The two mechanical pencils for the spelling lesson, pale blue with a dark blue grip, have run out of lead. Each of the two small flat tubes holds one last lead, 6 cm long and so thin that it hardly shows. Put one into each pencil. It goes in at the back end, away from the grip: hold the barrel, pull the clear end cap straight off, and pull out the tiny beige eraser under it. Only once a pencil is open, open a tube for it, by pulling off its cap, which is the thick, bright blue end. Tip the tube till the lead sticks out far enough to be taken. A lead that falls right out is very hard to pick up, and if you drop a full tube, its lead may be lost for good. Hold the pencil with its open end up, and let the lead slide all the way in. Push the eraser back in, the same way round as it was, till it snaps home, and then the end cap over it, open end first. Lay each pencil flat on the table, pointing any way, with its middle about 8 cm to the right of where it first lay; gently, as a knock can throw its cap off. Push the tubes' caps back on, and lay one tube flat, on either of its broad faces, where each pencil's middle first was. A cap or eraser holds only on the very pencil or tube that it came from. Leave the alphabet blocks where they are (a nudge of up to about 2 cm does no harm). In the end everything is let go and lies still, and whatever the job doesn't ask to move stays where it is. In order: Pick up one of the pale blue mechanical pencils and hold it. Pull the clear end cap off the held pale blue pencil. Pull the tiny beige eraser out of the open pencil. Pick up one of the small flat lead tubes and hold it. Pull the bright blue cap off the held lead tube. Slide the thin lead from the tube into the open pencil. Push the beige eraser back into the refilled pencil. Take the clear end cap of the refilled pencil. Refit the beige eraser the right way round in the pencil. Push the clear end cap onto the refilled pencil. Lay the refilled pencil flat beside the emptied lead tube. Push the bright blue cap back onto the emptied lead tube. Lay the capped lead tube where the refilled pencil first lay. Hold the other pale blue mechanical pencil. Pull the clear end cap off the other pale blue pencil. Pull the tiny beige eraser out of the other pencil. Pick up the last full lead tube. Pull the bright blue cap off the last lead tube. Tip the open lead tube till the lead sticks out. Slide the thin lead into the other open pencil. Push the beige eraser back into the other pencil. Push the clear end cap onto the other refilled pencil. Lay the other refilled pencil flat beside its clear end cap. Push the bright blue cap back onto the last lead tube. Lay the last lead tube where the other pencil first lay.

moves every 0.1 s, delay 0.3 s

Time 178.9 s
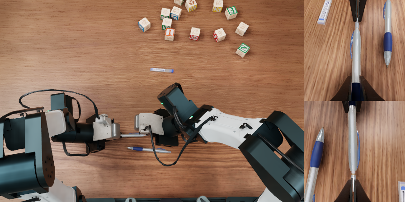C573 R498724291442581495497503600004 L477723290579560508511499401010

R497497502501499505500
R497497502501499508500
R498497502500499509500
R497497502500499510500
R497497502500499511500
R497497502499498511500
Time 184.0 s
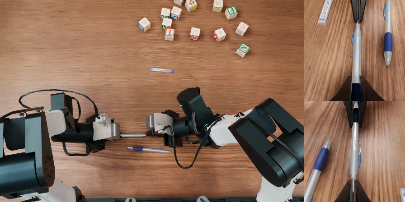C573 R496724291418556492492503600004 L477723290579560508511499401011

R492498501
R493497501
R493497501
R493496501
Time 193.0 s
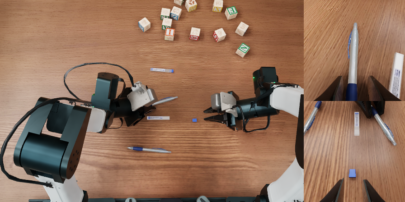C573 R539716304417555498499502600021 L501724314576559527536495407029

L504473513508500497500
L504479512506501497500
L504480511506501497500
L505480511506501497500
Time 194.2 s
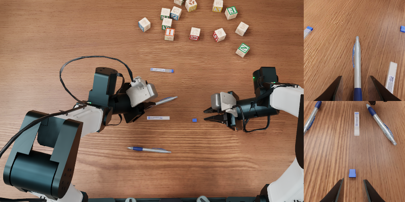C573 R539716304417555498499502600021 L501716316576558529537498407029

hold
L497502492498505504500
L493504484497510508500
L489499477500519513500
L487494474503527517500
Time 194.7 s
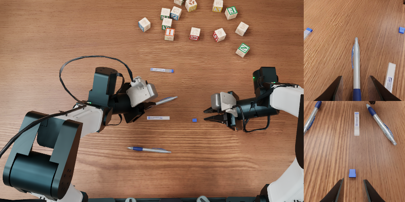C573 R539716304417555498499502600021 L501716315576559527536497407029

L487496484509527515500
L489502494513524513500
R500500501 L492510499511516509500
R500500502 L494515501507510506500
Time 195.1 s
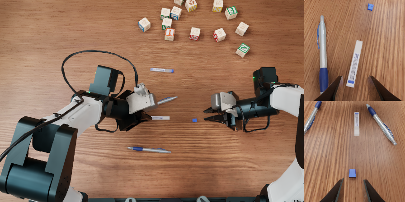C573 R539716304417555498499502600021 L498716304570571505519487403029

R496506502 L496515501504505504500
R492512502501500500500 L497513500501503504500
R488516498 L497512499500501503500
R485519490496500500500 L497511498499501503500
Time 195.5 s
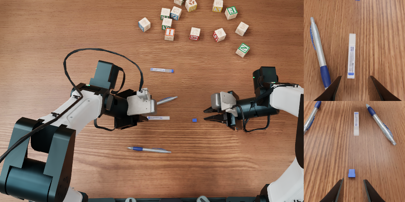C573 R539716305417555498499502600021 L496715304566575501504498400029

R488515485493500500500 L497511498498500503500
R493510486493500500500 L497511498498500503500
R496505489496500500500 L498509498
R496504490 L499506499
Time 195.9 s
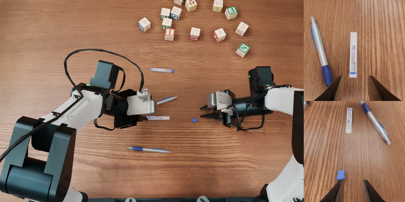C573 R537720307417555501499498600021 L496716304565576502503500400029

R496504490 L499503499
R496504490 L500502498
R497502493
R498501496
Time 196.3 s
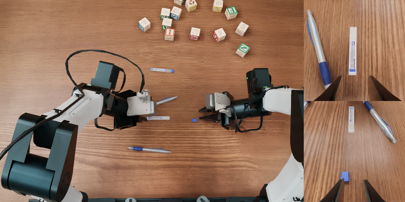C573 R536721306417555500500501600021 L495718304563577501503498400029

hold
hold
hold
hold
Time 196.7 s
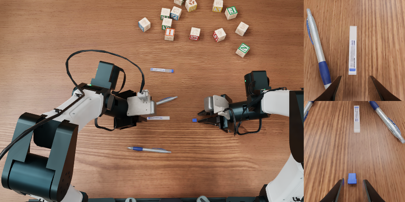C573 R536722304417555498500503600021 L495718304563578501503498400029

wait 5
R498501501 L500503500500501499495
R496503502 L499506501500501499495
R495504500 L499509502500501499495
R497505498 L498508502500501499495
R498506497 L498508502500500499495
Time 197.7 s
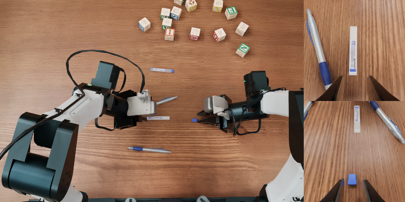C573 R535722304417555498499502600022 L495718304563577501503499400027

R499506498 L498506502500500499495
R499507498 L498506500499500499495
R500508497497500499500 L498507500499500499495
R501507497497500499500 L498506500499500499495
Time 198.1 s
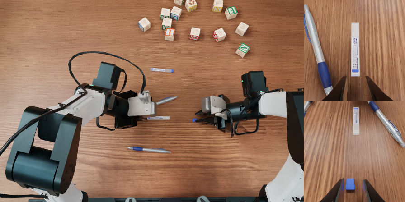C573 R534723304417555499499500600022 L495721305563578501502499400019

R501506497497500499500 L498504499499500499495
R501506498 L498502499499500499495
R501506498 L498501500500500499495
R501506498 L498500500500499499495
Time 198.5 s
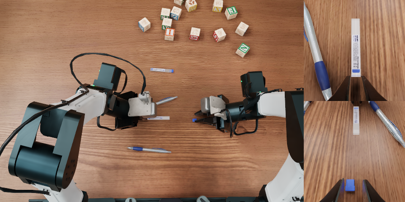C573 R533723304417555499499500600022 L495724305563578500501499400012

R501504499 L498500500500499499495
R501502500 L498500500
L498499501
L498499501
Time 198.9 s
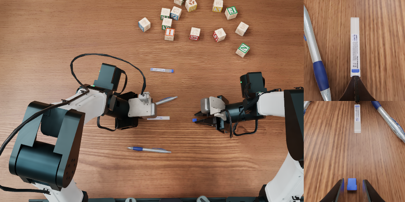C573 R534724304417555498499502600022 L495724305563578500501499400000

hold
L499499501500500500509
hold
hold
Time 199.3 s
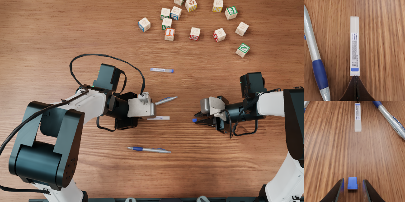C573 R534725304417556498499502600022 L495724305563577500502498400000

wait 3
R500499502
hold
R500499502
hold
L501499502
L501499502
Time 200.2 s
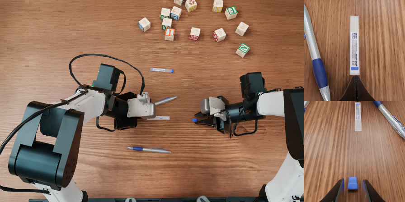C573 R534725304417556498499503600022 L495724304563577500502498400000

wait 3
R500500500500500500495
R500500500500500500495
R500500500500500500492
R500500500500500500492
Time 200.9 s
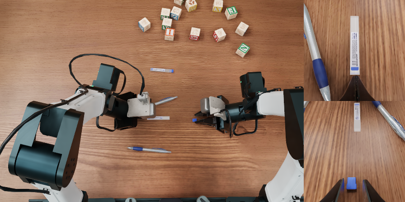C573 R534725304417556498499502600022 L495724305563577500502498400000

R500500500500500500494
R500500500500500500495
R500500500500500500495
R500500500500500500495
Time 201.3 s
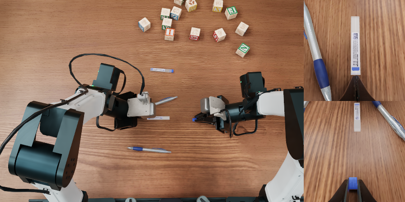C573 R534725304417556498499502600010 L495724305563577500502499400000

R500500500500500500495
R500500500500500500495
R500500500500500500506
hold
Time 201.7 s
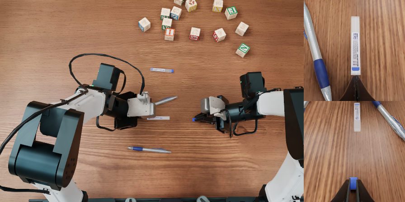C573 R534725304417556498499502600008 L495724305563577500502499400000

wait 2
R498498502500501500500
R496496504500502500500
R488495506500507500500
R479493507501510500500
R475494498495513500500
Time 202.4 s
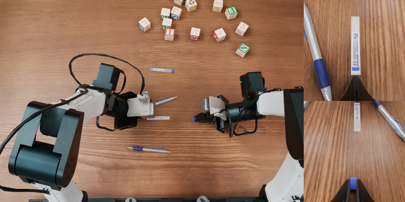C573 R534725304417556498499502600008 L495724305563577500502499400000

R477496493491514500500
R482499493490514500500
R487500493490512500500
R490500494491510499500
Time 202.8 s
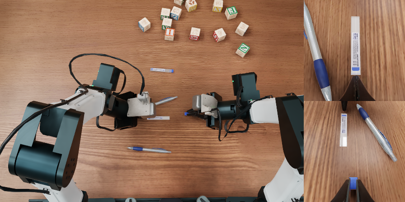C573 R528723308417555507504493600008 L495724305563577500502499400000

R492500495494508499500
R493499496497507500500
R496498496497505500500
R496500494497504499500
